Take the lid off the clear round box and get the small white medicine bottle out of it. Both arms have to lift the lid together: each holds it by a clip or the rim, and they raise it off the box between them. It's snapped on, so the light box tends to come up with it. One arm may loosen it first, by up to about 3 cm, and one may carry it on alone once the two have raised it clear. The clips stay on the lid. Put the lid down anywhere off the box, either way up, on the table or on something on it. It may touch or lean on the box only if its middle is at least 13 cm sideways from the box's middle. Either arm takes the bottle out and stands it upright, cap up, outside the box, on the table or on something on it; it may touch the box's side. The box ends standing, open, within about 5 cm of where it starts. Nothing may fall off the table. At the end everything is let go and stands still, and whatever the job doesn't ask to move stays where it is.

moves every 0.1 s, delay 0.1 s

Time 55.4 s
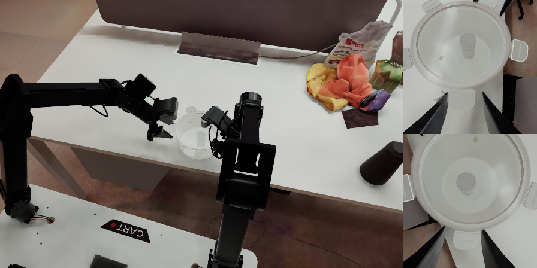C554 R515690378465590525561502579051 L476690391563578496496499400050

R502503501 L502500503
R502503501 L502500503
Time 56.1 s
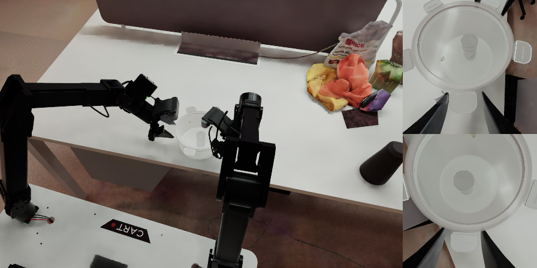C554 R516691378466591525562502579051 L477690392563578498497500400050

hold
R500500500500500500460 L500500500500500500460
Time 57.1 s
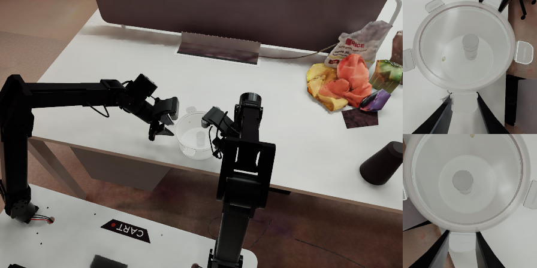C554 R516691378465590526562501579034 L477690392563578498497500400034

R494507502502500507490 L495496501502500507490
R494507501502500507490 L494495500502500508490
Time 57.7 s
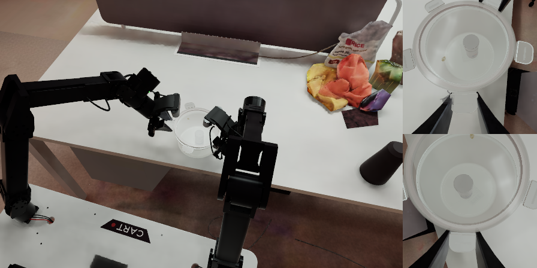C554 R514691380455583531562504579034 L475685394554584503496505400034

R495499497 L496497496499500503490
R497494496497500499490 L497496496498500499490
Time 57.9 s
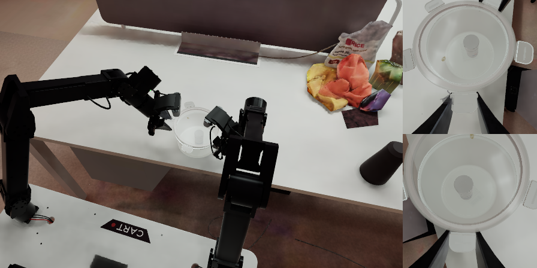C554 R514691380454583531562505579034 L475685394552585503497505400034

R497489496497500496490 L497494497497500497490
R498483498497500494490 L498492498497500494490
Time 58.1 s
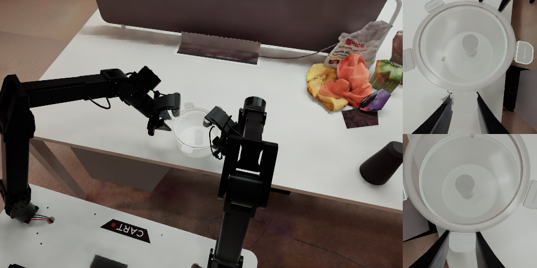C554 R513690379456585529562506579034 L474684393553585501497503400034

R500478500498500493490 L499489499497501492490
R500485500499500496490 L500492499498500494490
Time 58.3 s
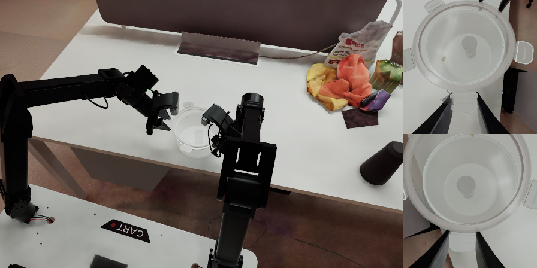C554 R513687379460587527562504579034 L474683393557582500497502400034

R499493498 L500496498
R499497498 L500498498
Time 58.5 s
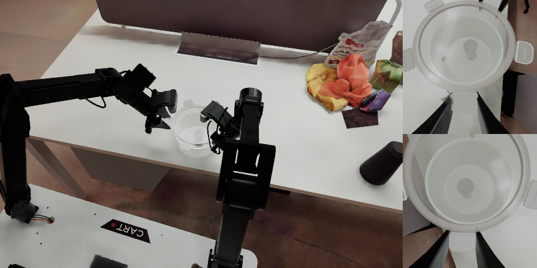C554 R513686379461588527562503579034 L474683393558581499497501400034

R499497499 L499497499
R499497499 L499497499
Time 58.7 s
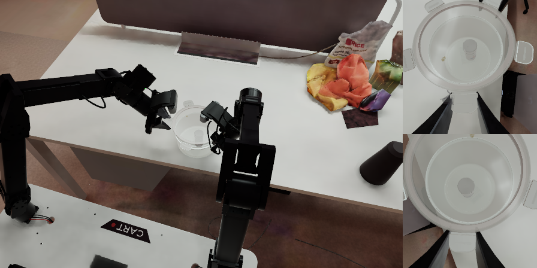C554 R513685379461588527562503579034 L474682393559581499497501400034

R499497499 L500497499
R499498500 L500497499
L500498499
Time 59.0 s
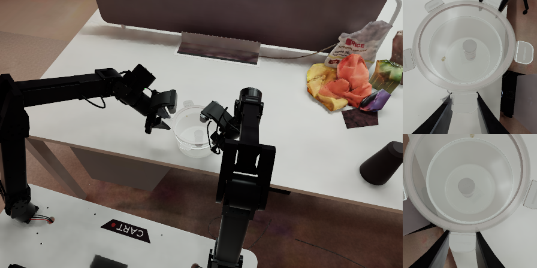C554 R513685379461588527562503579034 L474682393559581499497501400034

hold
hold
hold
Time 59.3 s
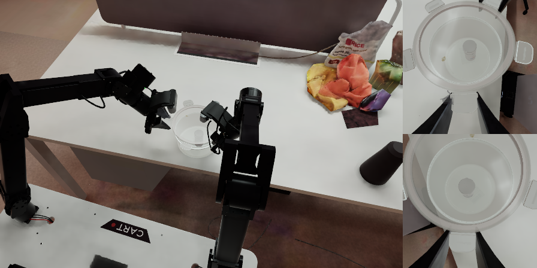C554 R513685379461588527562503579034 L474682393559581499497501400034

hold
R492494504500500499490 L492497503499500499490
R485488507499500497490 L485494507499500497490
R472484514499500496490 L473491513498501496490
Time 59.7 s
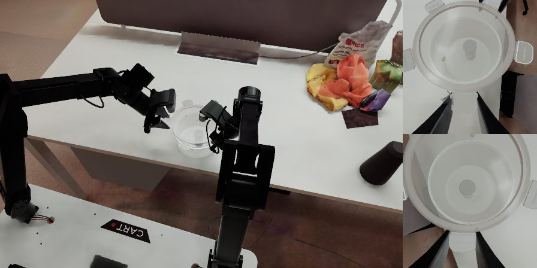C554 R511683380462589527562503579034 L472681394560580499497501400034

R463484519498500495490 L464491518499501495490
R453492523498500497490 L453496521499501497490
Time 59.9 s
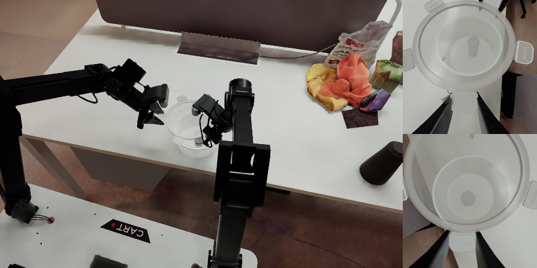C554 R504679384465590526561501579034 L465678397563578498498500400034

R447499525 L448499524
R445503525 L445502525
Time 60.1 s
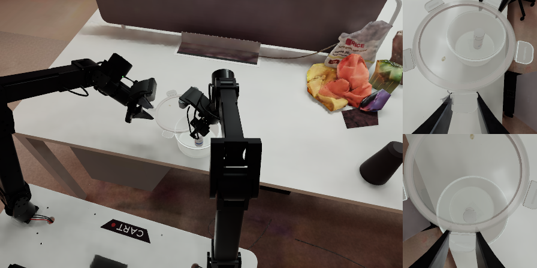C554 R494678389466590526561501579034 L455678402564577498498499400034

R445503527 L446502525
R445505527 L446503525
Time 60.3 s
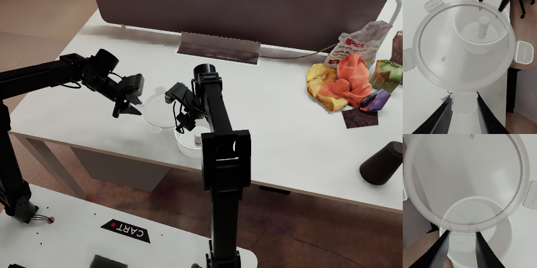C554 R484678394466590525561501579034 L445678407564577498498499400034

R446507526 L446505525
R449517525 L449515524
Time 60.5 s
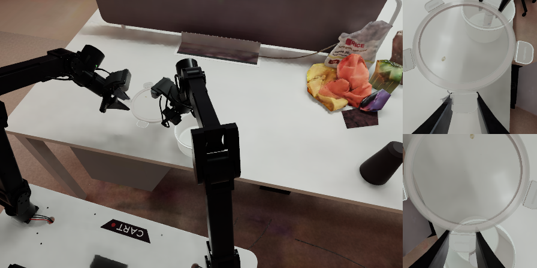C554 R473678400465590526560501580034 L434678413564577499499500400034

R452526523 L452525522499503500490
R460541519 L460539518
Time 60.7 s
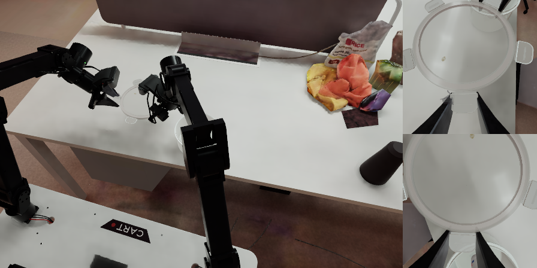C554 R463683404465590525561501580034 L424682417563577499499499400034

R468549517 L467547515
R480548513 L479547510
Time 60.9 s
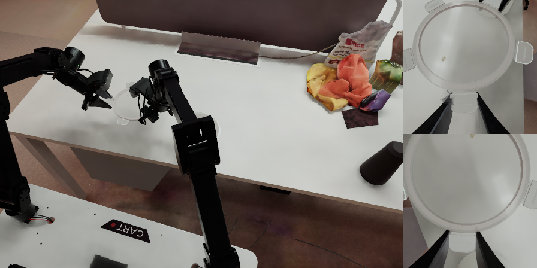C554 R456691406465591524561503579034 L417690420563578497498498400034

R488542511 L488542507
R496532508 L494531505
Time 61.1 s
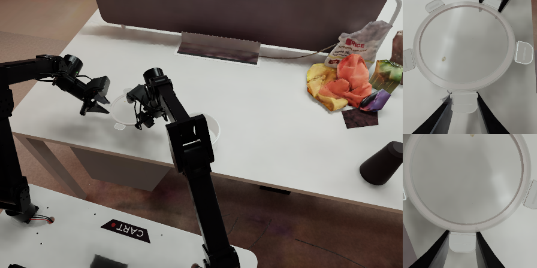C554 R453699408465591524561503579034 L414698421563578497498498400034

R498527507 L496526503
R499519505 L498518501
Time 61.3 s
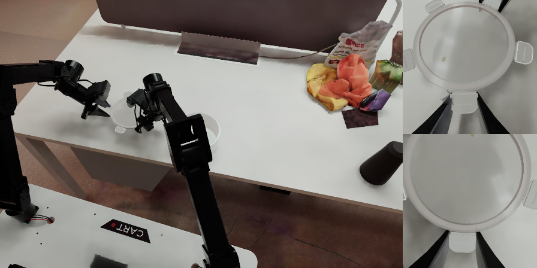C554 R453704408466591524561503579034 L414703422563578497498499400034

R499514504 L498514500
R500509504 L499509499
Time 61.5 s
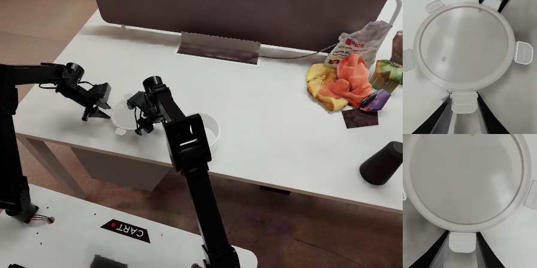C554 R452706409466591524561502579034 L413705423563577498497499400034

R500507503 L499507499
R501505502501500499519 L500505498500501499519
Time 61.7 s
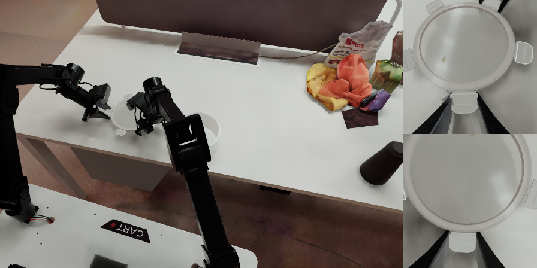C554 R452707409466591524562502579034 L413706423563577498497499400034

R501504502501500499519 L500504498499501499519
R501504502501500499517 L500504498499501499516
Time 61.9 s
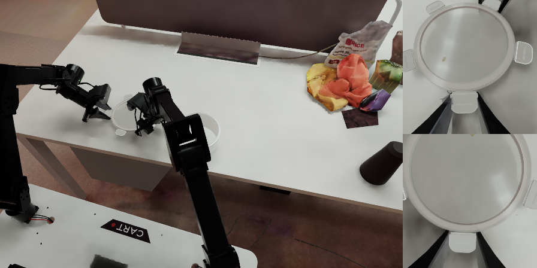C554 R452707409466591524562502579049 L413706423564577498497500400049

R501504502 L500503498
R501504502 L499503498
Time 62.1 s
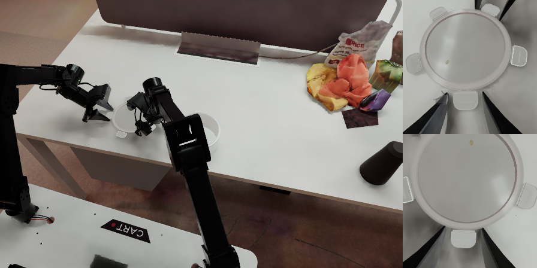C554 R452707409466591525562502579051 L413706423564577498497500400051

R502503501 L499502498
R502502501 L500501499
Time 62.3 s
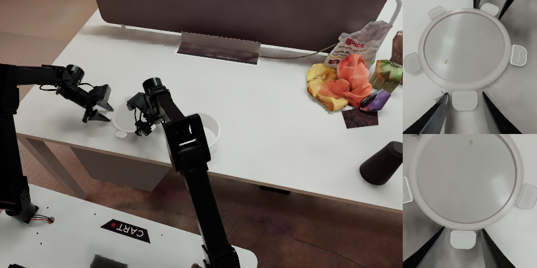C554 R452707409466591525562502579051 L413706423564577497497499400051

R502502501 L500501499
R502502500
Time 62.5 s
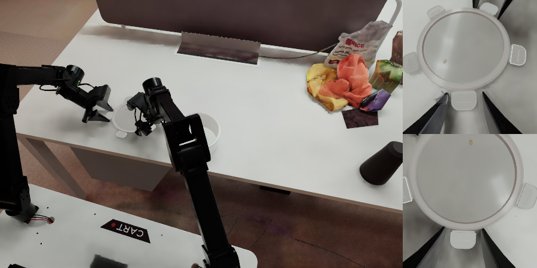C554 R452707410466591525562501579051 L413707422564577497496499400051

R502502500
R501502500
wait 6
R505493498 L499496500
R509484496 L497491500
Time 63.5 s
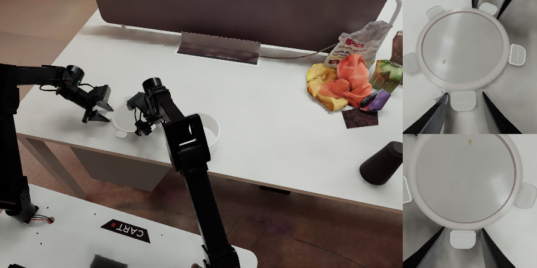C554 R452707410466591525562501579051 L413707422564577497496499400051

R517468491499501498500 L495483501
R521452488498502498500 L493475502
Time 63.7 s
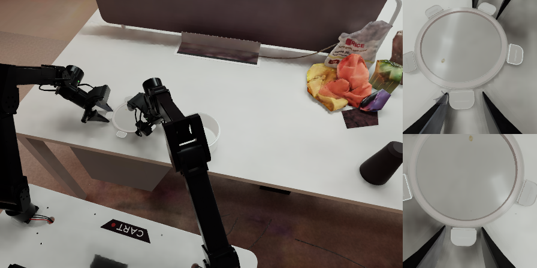C554 R454706407469592523562502578051 L412705422564577496497497400051

R529441489499503498500 L492469502
R533441486497504497500 L492469501
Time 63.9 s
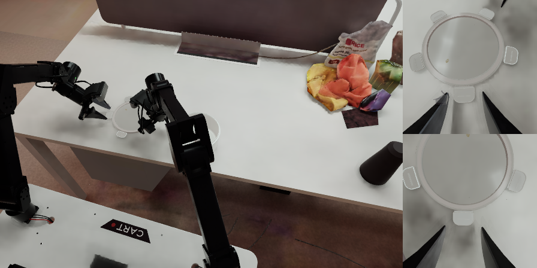C554 R460696406471593523564501577051 L410700422564577496497498400051

R543453480495505496500 L493471500
R549462475495505496500 L493473499
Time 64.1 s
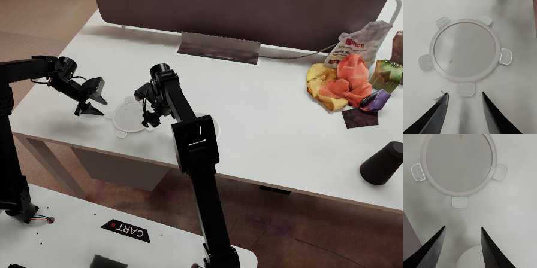C554 R467688403475595521567501574051 L409695423564577497497498400051

R554476473495505495496 L494479499
R555485474496505495500 L496484500
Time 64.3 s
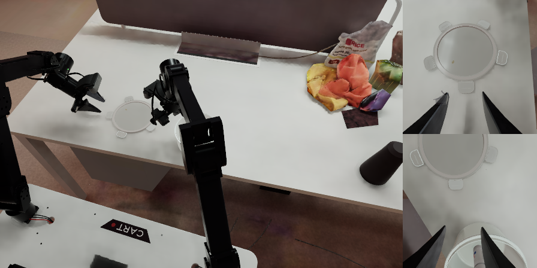C554 R478684399480596518570501571051 L408691423564577496497498400051

R549492476496504496500 L498490500
R543493479497503497500 L500493500
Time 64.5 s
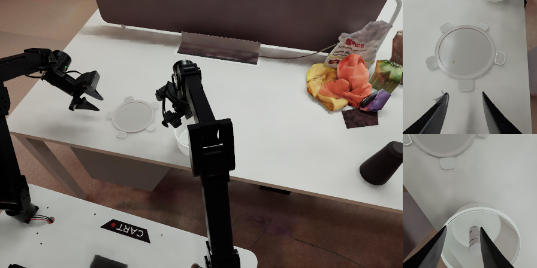C554 R489684394484598515573501568048 L407690422564577496497498400051

R531492485499502498500 L500495500
R522492488499501499500 L500495501
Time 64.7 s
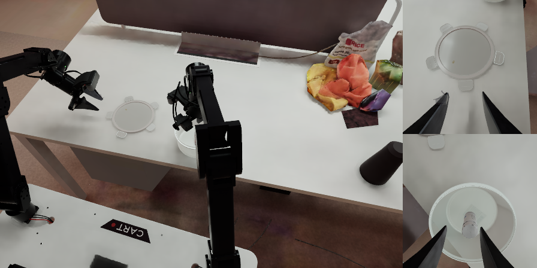C554 R497684391487598513575501566048 L407690422564577496497498400051

R509492494 L500495501
R501492497 L500496501
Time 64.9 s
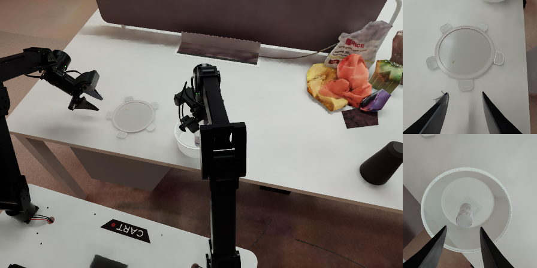C554 R500684390488599512575501566048 L407690422564577496496498400051

R498491499 L500497501
R497492499 L500498501
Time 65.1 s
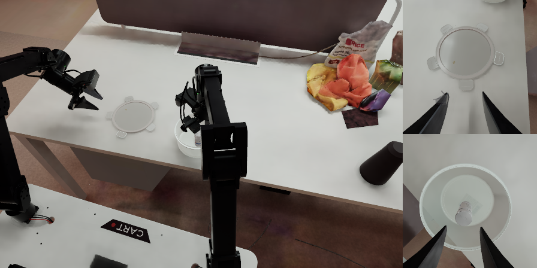C554 R500684390488599512575501566048 L407689422564577496496498400051

R497492499
R497491499
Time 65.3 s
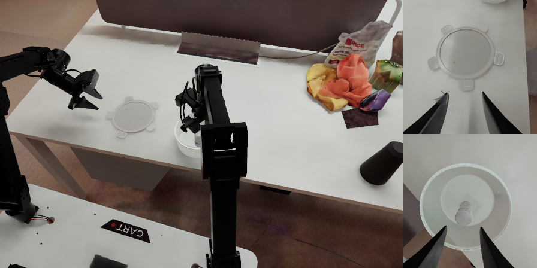C554 R500684389488599512575501566048 L407689423564577497496499400051

R497493499
R497496499
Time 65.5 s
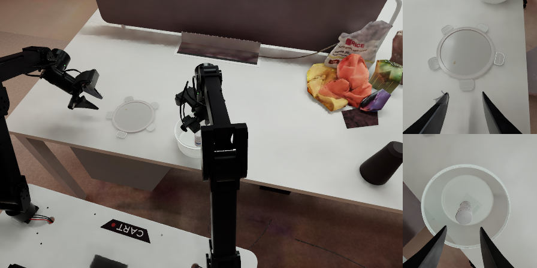C554 R500682389488598513575501566048 L407689423564577497496499400051

R498498500
R499499500
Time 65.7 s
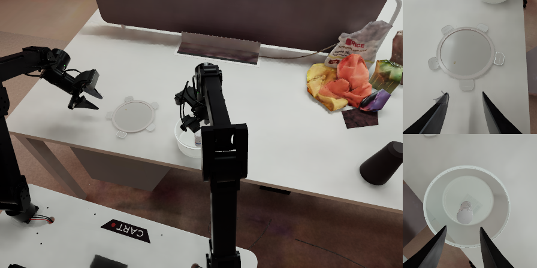C554 R500682389487598513575501566048 L407689423564577497496499400051

hold
hold
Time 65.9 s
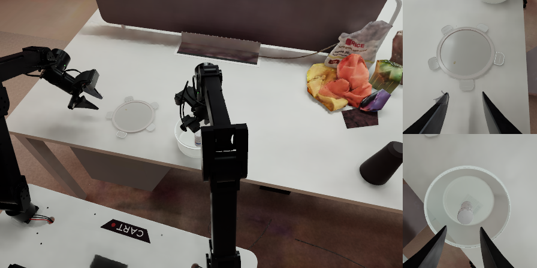C554 R499682389487598513575501566048 L407689423564577497496499400051

R498511501
R497522502
R497532504
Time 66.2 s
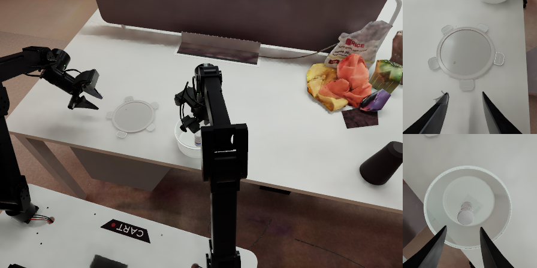C554 R499685389487598513575501567048 L407689423564577497496499400051

R497536506
R497534506
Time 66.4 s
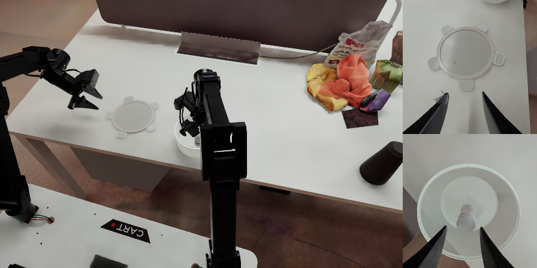C554 R498691389487598513574501567048 L407689423564577497496499400051

R497528505
R498519504
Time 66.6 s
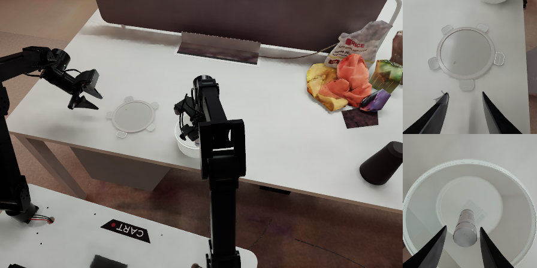C554 R498696390487598513574501567048 L407689423564577497496499400051

R499515503
R500510501
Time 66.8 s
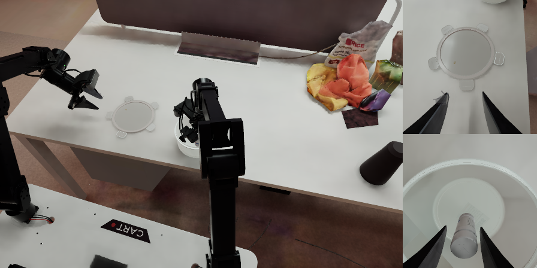C554 R497698390487598513574501567048 L407689423564577497496499400051

R501507501
R501505500
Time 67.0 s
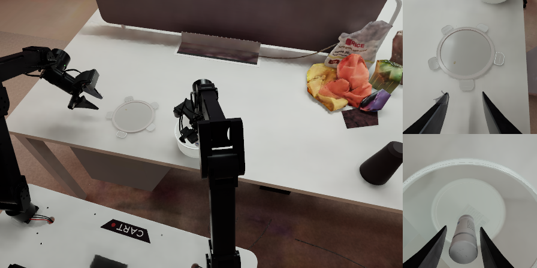C554 R497698390487598513574501567048 L407689423564577497496499400051

R501504500
R501504500
R501505500
R501504500
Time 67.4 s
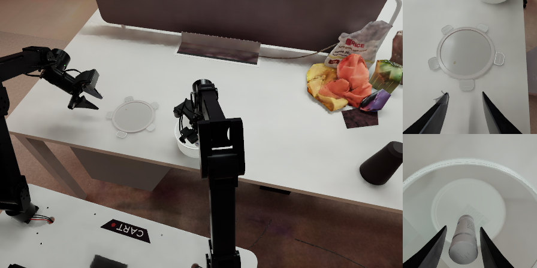C554 R497699391487598513574501567048 L407689423564577497496499400051

R500503500
hold
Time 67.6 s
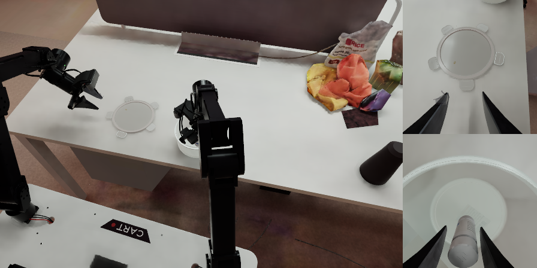C554 R497699390487598513574501567048 L407689423564577497496499400051

hold
hold
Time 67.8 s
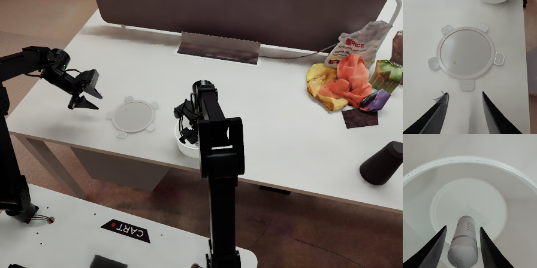C554 R497699391487598513574501567048 L407689423564577497496499400051

R501500500500500500460
R501500500500500500460
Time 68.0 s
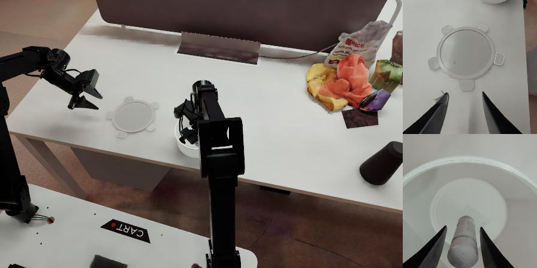C554 R497699391487598513574501567035 L407689423564577497496499400051

R500500500500500500466
R500500500500500500472
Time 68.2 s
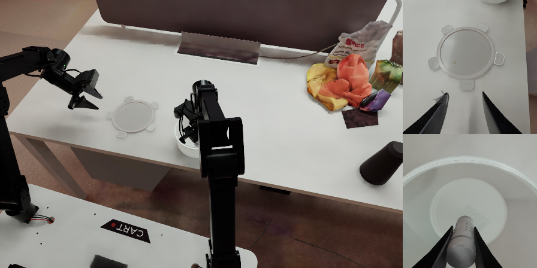C554 R497699391487598513574501567029 L407689423564577497496499400051

R500500500500500500472
R500500500500500500472
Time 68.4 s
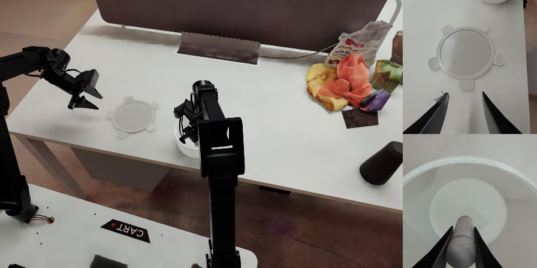C554 R497699391487598513574501567029 L407689423564577497496499400051

R500489500
R500478500
R503458499
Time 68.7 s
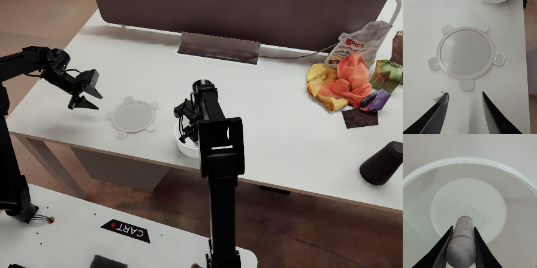C554 R497697391487598513574501567029 L407689423564577497496499400051

R506444497
R510444495
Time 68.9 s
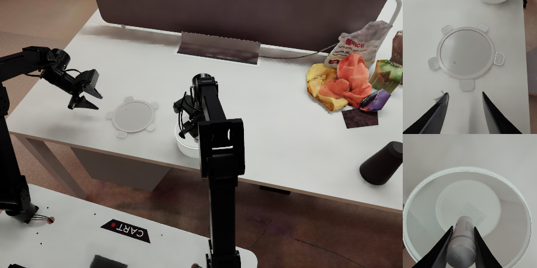C554 R497687391487598513574501567029 L407689423564577497496499400051

R512453493
R509474492
